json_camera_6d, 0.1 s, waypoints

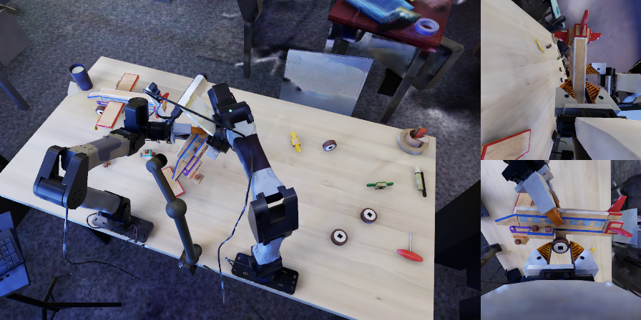R -55 -53 987, -17 18 97, 50 -83 24, 51. L -128 -81 1020, 99 7 13, 14 -15 -98, 31. Camera 1037, 0 -53 -85
{"right": {"position": [-0.055, -0.053, 0.987], "rotation": [-0.846, -0.530, -0.055, 0.504, -0.830, 0.240], "gripper": 0.051}, "left": {"position": [-0.128, -0.081, 1.020], "rotation": [0.046, -0.986, 0.157, 0.137, -0.150, -0.979], "gripper": 0.031}}

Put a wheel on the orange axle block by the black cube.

{"right": {"position": [-0.055, -0.054, 0.986], "rotation": [-0.846, -0.530, -0.054, 0.504, -0.829, 0.242], "gripper": 0.072}, "left": {"position": [-0.123, -0.086, 1.012], "rotation": [0.057, -0.993, 0.105, 0.102, -0.099, -0.990], "gripper": 0.000}}
